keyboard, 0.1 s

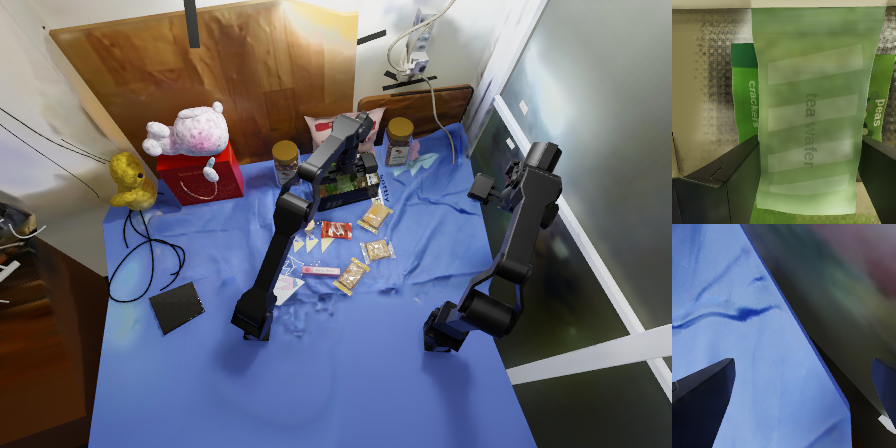R 416 757 462, 22 89 39, 87 0 -49, 69. L 23 907 637, -6 100 5, 95 4 29, 45. Camera 963, 0 88 48, 100 0 0

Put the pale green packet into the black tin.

R> x1 L> z40
